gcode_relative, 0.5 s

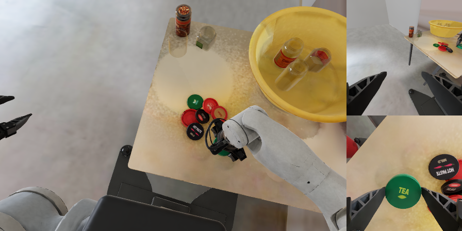R 314 -148 48, 0 3 -100, 71 71 2, 76. L 249 505 202, 72 -40 -57, -49 -87 0, 82. Camera 103 -9 860, 32 7 -94, 22 -98 0

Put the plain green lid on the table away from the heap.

T1 G91 G1 X0.8 Y0.1 Z-24.5 A-0.5 B0.5 C0.0 S63.4
